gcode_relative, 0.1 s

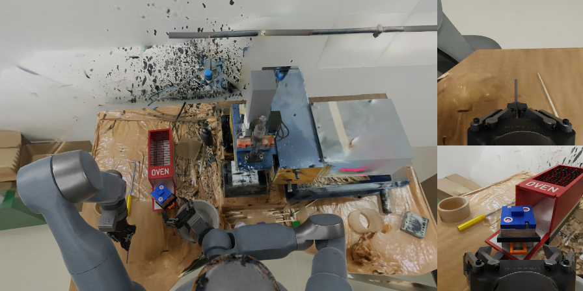R 392 189 60, 63 59 -50, 68 -73 -1, 86. L 229 332 95, -44 1 -90, 1 100 0, 3. Camera 48 24 1187, 47 -3 -88, -5 -100 1

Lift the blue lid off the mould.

T1 G91 G1 X10.3 Y10.5 Z11.2 A1.5 B-1.3 C0.0 S85.5
T2 G91 G1 X0.0 Y0.0 Z0.0 A0.0 B0.0 C0.0 S0.0
